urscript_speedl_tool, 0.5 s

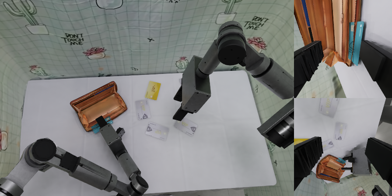R 105 635 236, -27 93 -25, -12 -28 -95, 70. L -172 785 213, -52 46 72, 23 89 -40, 61. Camera 832, 0 92 39, 100 0 0

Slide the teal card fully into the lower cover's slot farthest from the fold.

speedl(in_tool([0.000, 0.000, 0.000, 0.00, 0.00, 0.00]), a=5) # right
rq_move(7) # right
speedl(in_tool([-0.003, -0.021, 0.026, 0.00, -0.01, 0.00]), a=5) # left
rq_move(42) # left
